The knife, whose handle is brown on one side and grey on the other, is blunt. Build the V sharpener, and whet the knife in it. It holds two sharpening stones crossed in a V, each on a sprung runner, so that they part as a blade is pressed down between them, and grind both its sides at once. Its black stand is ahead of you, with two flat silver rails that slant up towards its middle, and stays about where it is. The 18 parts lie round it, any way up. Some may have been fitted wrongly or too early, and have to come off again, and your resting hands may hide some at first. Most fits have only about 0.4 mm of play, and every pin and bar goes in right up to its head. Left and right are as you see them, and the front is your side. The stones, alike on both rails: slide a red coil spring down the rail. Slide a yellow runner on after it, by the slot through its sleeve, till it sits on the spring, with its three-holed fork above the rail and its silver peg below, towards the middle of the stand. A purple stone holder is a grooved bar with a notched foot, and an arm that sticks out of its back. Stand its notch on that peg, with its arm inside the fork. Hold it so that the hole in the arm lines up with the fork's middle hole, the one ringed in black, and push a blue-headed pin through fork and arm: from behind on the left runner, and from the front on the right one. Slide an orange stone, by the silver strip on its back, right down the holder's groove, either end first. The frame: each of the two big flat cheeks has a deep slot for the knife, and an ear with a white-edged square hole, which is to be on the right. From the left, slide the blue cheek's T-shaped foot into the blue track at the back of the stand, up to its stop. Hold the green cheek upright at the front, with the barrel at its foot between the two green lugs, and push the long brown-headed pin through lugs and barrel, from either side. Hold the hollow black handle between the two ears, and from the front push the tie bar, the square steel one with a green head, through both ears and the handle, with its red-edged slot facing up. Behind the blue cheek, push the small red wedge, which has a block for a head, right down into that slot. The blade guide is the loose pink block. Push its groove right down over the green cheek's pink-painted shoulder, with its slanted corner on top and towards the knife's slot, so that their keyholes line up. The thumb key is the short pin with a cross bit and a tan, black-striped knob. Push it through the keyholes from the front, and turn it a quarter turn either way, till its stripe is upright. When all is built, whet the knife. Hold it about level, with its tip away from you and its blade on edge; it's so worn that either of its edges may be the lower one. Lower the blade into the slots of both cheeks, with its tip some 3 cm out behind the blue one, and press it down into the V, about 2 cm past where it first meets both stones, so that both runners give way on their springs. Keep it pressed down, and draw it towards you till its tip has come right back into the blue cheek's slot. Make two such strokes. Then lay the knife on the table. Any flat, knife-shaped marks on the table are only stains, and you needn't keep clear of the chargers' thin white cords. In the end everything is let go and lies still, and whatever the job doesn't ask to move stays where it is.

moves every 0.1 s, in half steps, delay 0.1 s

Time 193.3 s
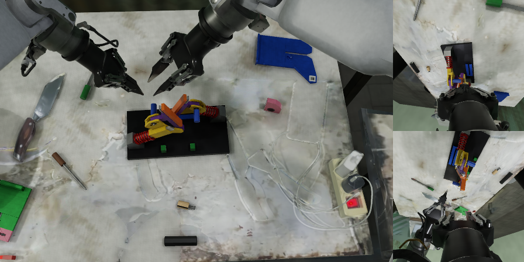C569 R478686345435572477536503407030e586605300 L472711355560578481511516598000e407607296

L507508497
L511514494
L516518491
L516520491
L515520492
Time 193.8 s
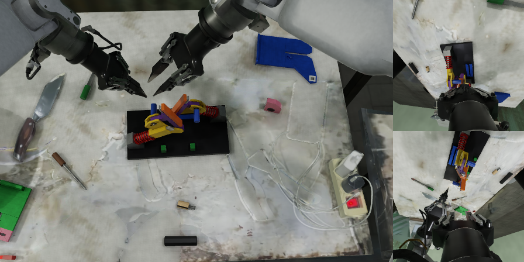C569 R478686345435572477536503407030e586605300 L474714354560578481511516598000e408607296

L515520492
L515518494
L515516494
L509510493
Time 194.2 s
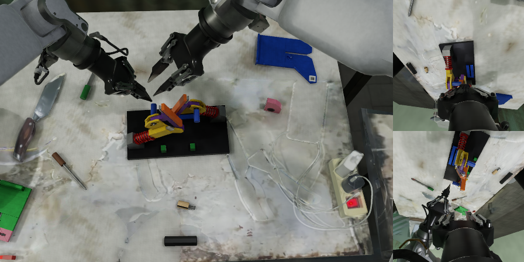C569 R478686345435572477536503407030e586605300 L477717353559578481511516598000e409609297

L505502493
L503500494
L501498496
L499498496
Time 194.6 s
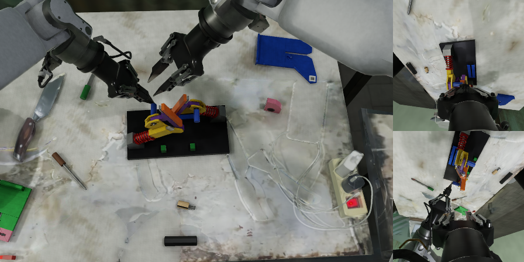C569 R478686345435572477536503407030e586605300 L478718352559578480511516598000e409609298

L499498496
L499498504
L498498510
L500498510
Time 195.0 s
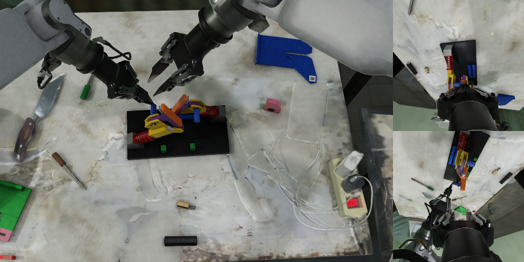C569 R478686345435572477536503407030e586605300 L477718352559578480511516598000e409609297

L503498505
L504498501
hold
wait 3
R504504499500508500471 L496490501
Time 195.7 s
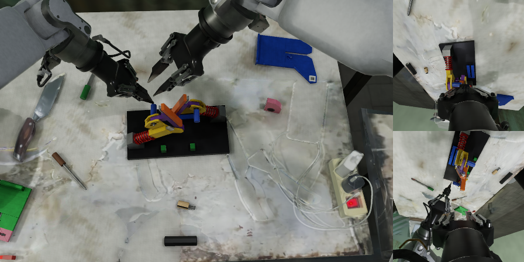C569 R478686345435572477536503407030e587605300 L477718353559578481511516598000e409609298

R509510497500516500471 L489484504
R524520488500532502481 L482476509
R534528477499544504500 L478472512
R551540462498556510500 L476470512
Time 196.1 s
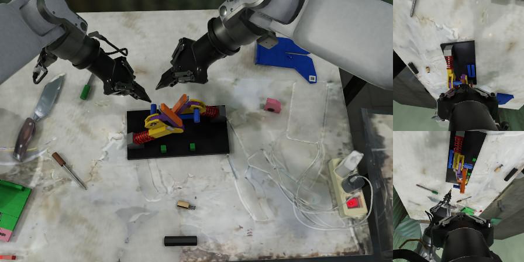C569 R482689345431571490518504402000e596606294 L475715353559578480512517598000e409608297

R553546452498564514500 L474470512
R558554445495564519500 L476466510504498499500
R553556440494562523500e599586393 L480462509506496499500
R553558448493562529500e581590392 L502448498514488500500
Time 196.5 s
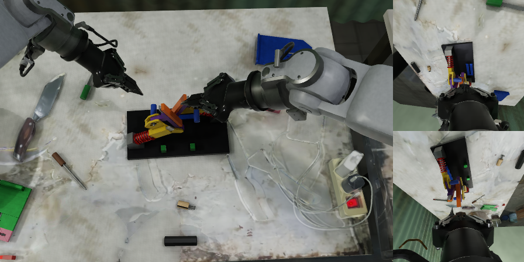C569 R494698341426563525470504405000e618615276 L471709355560578481511515598000e406604294

R549558450492560533500 L522436488520482503500
R543560463494556535500 L555428465524478502500
R536562470494552537500 L579432455528476501500
R523558484495542532500 L596440439528476501500
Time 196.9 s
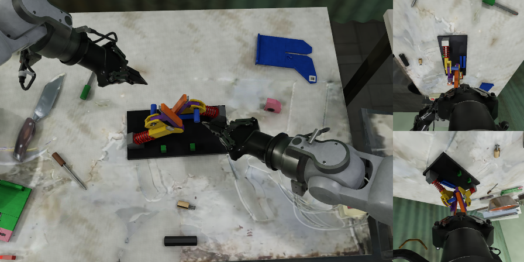C569 R503708335430545556433489426000e630630260 L478697354560580505495498600000e399590283

R513552494496534526500 L600448438528476501500
R502536502497520516500e488542520 L596456437526480500500
R499530506497512508500e490534512 L587464444522482502500
R500510510501506504500 L569472455518486501500e522470490
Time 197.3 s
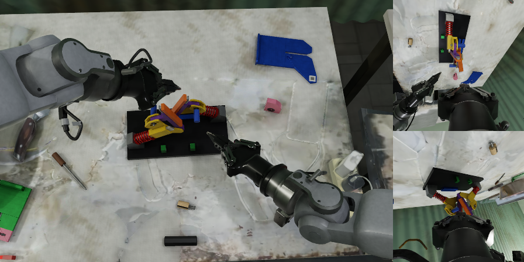C569 R505716334437535569423475442000e628638261 L496688346555577532475478594000e397580272

R500506502 L557478461516490501500
R504504503 L535486475512492502500
R504502503 L524490480506496501500
R504502503 L512494492
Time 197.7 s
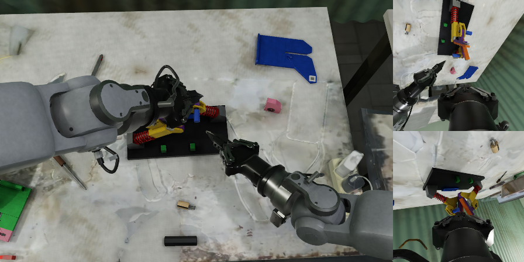C569 R504717335437534570422474442000e628640262 L505684341552573544468469589000e401575272

R504502503 L505498497
R504502503
R504502503
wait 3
R495504505500504498500
R488506508502506498500
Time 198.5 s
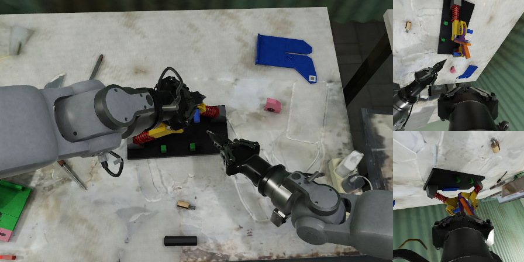C569 R505717335438534571422475443000e628640262 L506683340551573545467468589000e401575272

R480508509
R484510513
R486508520
R484508520
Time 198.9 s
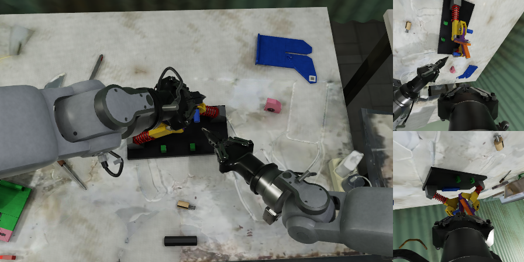C569 R502719338439534572421476444000e625642267 L506683340551573545467468589000e401575272

R485508518e490522510
R487508514e493522505
R492506509
R497502506
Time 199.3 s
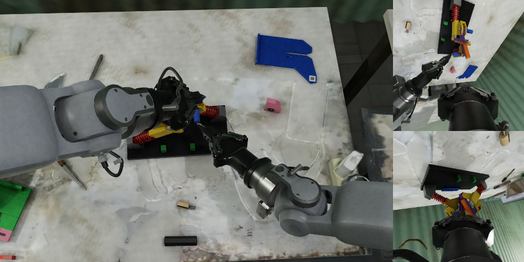C569 R499720341439533572420476444000e623645269 L506683340551573545467468589000e401575272

R499502506
R497500506
R497500506
R497500506
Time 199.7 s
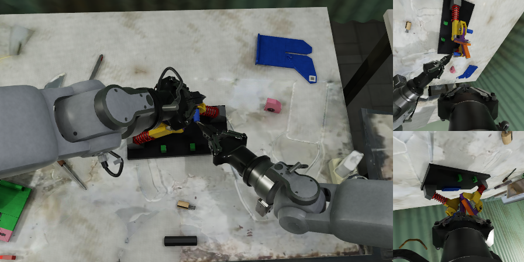C569 R499721342439534572420476445000e623646269 L506683340551573545467468589000e401575272

R497498506
R497498506
R498498500
R497498491e504510490
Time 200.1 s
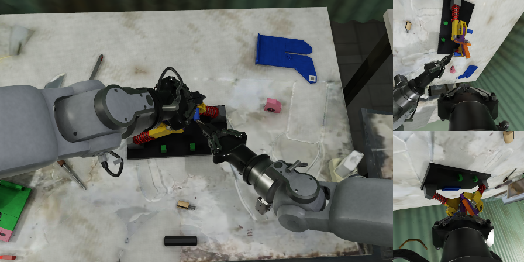C569 R499721343439534572420476445000e623646269 L506683340551573545467468589000e401575272

R497498491e504510490
R499500494
hold
hold
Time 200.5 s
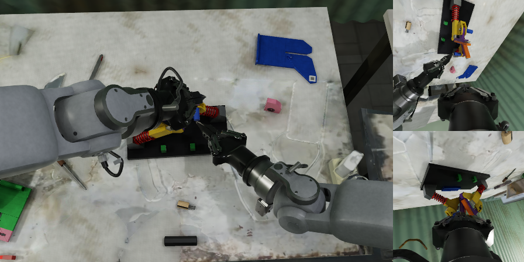C569 R499721342439533572421476444000e623646268 L506683340551573545467468589000e401575272

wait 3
R507496493
R515492484
R518490477
R519488473
R519486471
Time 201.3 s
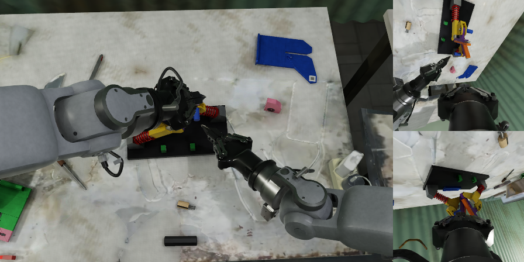C569 R502719339440534572420476445000e626645264 L506683340551573545467468589000e401575272

R519486471
R523488482491502505540
R532492493481506507540
R546492516465514512539
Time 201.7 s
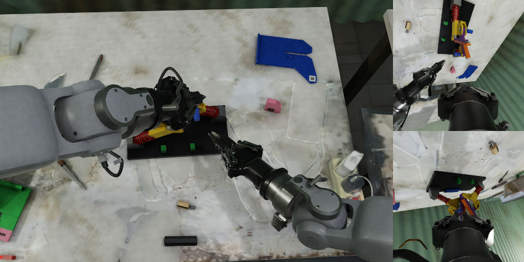C569 R508718334440537571420472447017e630641257 L506683340551573545467468589000e401575272

R556492530455520517520e521476451
R562490551450528518507e514484464
R565496562446532519500
R565498572446536517500
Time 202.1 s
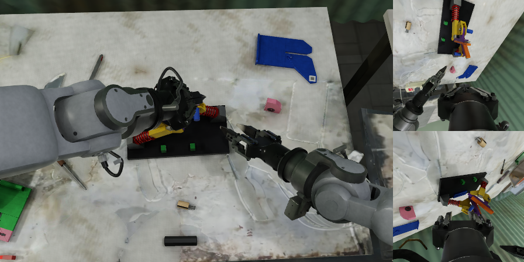C569 R518718338446555564418447476046e633637250 L506683340551573545467468589000e401575272

R569498581449538514500
R561502581451540512500
R562504586454544510500
R561508585454546508500e476518557
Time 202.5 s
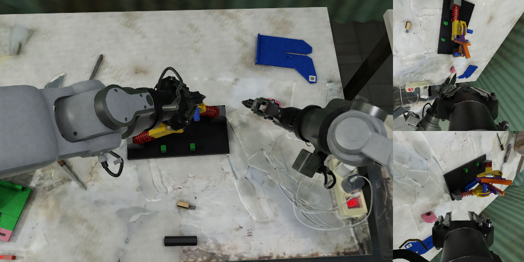C569 R531720351456573552424439523046e631636255 L506683340551573545467468589000e401575272

R562508588454548506500e469524564
R559514585457550505500
R561516585459552501500
R560516587460554499500
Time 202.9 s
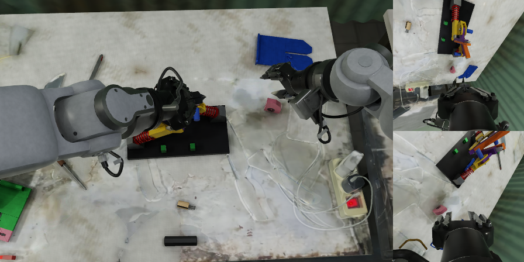C569 R542723366468587537442451565046e624639269 L506683340551573545467468589000e401575272

R560516589462556498500
R558522587464558496500e425522585
R559526585466560494500e413522585
R552534574469558493500
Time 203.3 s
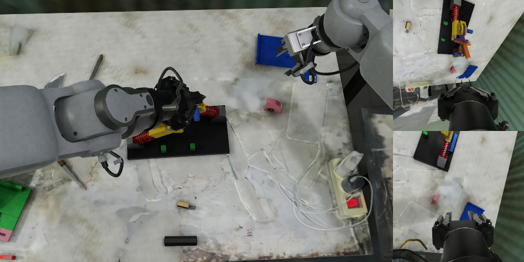C569 R552727382482596520473475593046e610642286 L506683340551573545467468589000e401575272

R551536568473554489500
R543530556481544491500
R537530543485538491500
R530522527489526494500
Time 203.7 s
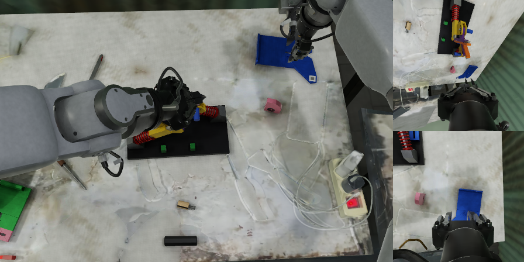C569 R560735394493599507504493600046e591644300 L506683340551573545467468589000e401575272

R517514517495516495500
R514504511498510498500
R507500505
hold
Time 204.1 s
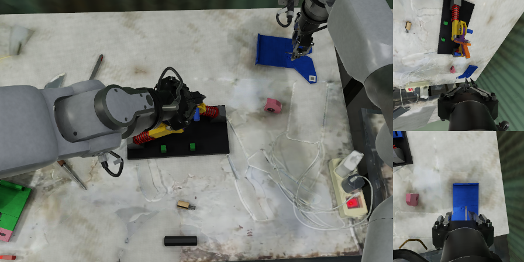C569 R563738397496600504514497599046e582645304 L506683340551573545467468589000e401575272

hold
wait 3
R498508502
R498520500
R498540500
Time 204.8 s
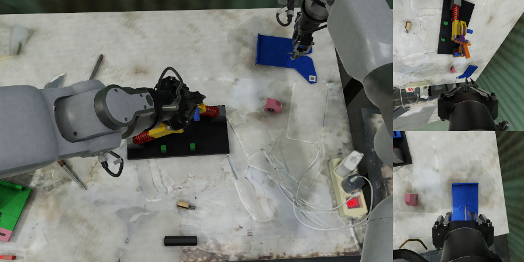C569 R563738398496600504515497599046e581645305 L506683340551573545467468589000e401575272

R498554498498500500500
R498550500
R500540500
R504526501
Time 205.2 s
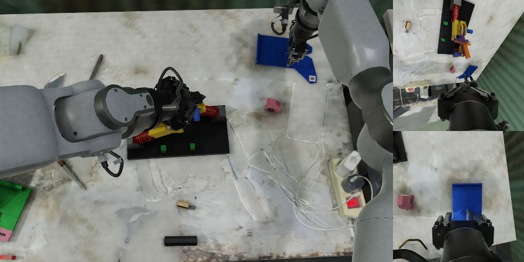C569 R562747398496600503514498599046e576649306 L506683340551573545467468589000e401575272

R504518501
R502510502
R502506500
R500504498500500500460
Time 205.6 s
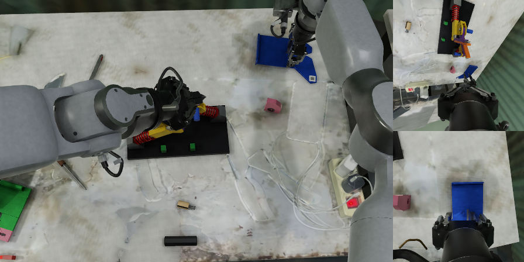C569 R562750398496600503515498599046e573650306 L506683340551573545467468589000e401575272

R500504500500500500460
R500504500500500500460
R500504500500500500460
R500504498500500500460
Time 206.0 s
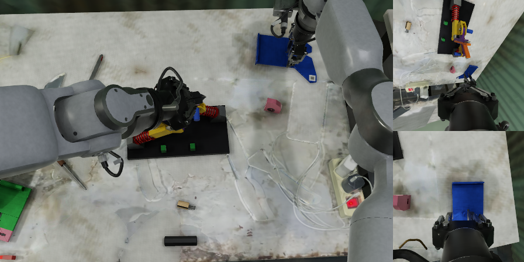C569 R562750398496600503515498599043e573650306 L506683340551573545467468589000e401575272

hold
hold
hold
hold
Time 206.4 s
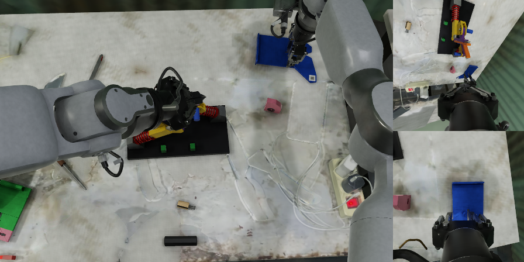C569 R562750398496600503515498599043e574650306 L506683340551573545467468589000e401575271

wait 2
R500488500 L497494495497500495521
R500474500 L495488491493498491521
R493452491502490500490 L485482483482492477517
R484434487504482501490 L476480474473490467505
R465424468506464499490 L459484467463488457500
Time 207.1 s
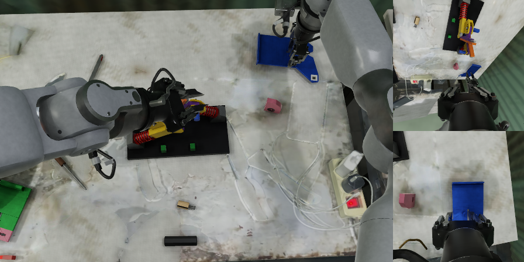C569 R562745396496600503512498599043e581648304 L505680337559571540462480590019e394579268

R444420450508450499490 L455488454452486451500
R434418436508444499490 L447496456445486452500
R431420431509442497490 L449498455443488454500
R429426429511442498490e552448470 L449506457440490457500
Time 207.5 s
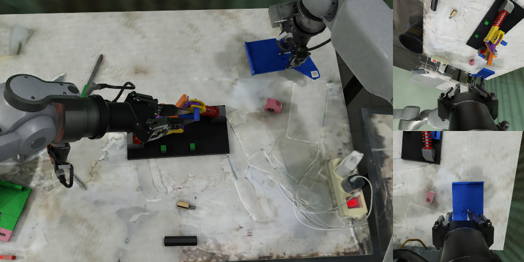C569 R553731384495600506479493598043e597641297 L497677326578558521457526586020e378591258

R429430427511442498490e545448473 L451512455438494461500
R434434426511442496490 L455518456437496465500
R432434425511442496490 L457524454435498467500
R434436424511442496490 L469532456438502473500
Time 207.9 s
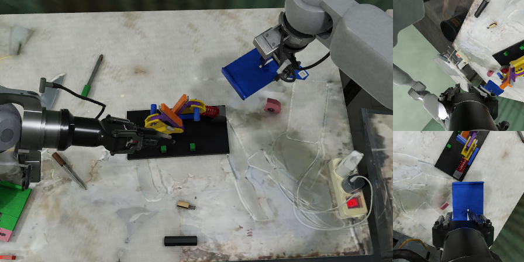C569 R540719368494599510442488581043e605633292 L489678315592539500470572562020e372601255

R434438424511442494490 L478538462441504478500
R434440424511442494490e510454490 L493538468454506484500
R434440424511442494490e505450493 L500540476463506490500
R437440426514444492490 L505528485477504494500
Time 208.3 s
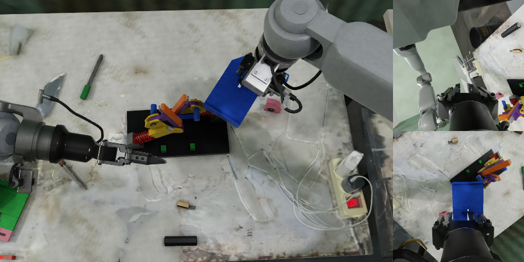C569 R528708352493599514414486550043e609626289 L487683307597521485484594531020e374607263

R438444424514444492490 L506522491487502496500
R438446424514442492490 L503510496494502497500
R436444426514442490490e485448506 L500506500
R441446431514446490490e479440506
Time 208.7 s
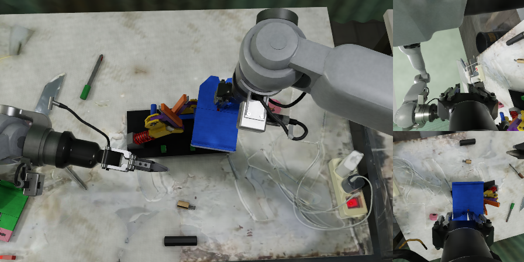C569 R516699336491598518401489511043e608620289 L488687305597517481487596523020e376609268

R446450438514448492490
R460462451511458494490 Le509488508
R466468462509466493490 Le509486508
R477476478507478495490e482444497
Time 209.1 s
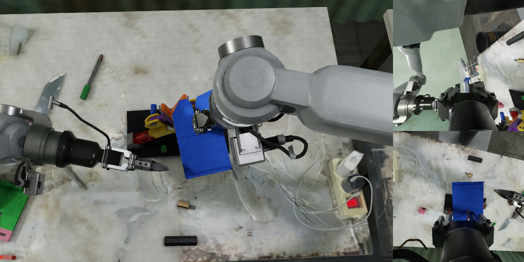C569 R507691324489597522403494478043e604611290 L488687305597517481488596523020e377609269

R486480489507486497490e485440491
R498486500505494497490
R500492502
R501496504
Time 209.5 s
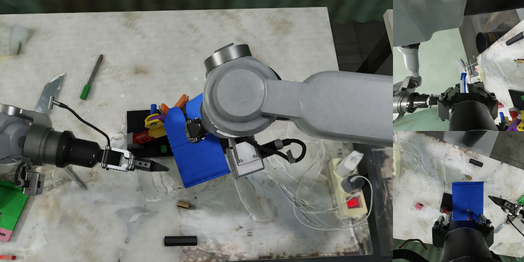C569 R505689321489597523405497469043e602604290 L488687305597517481487596523020e377608269

R501494506
R501494506
R501494506
R501494506
R501494506
R499494506
R499496504
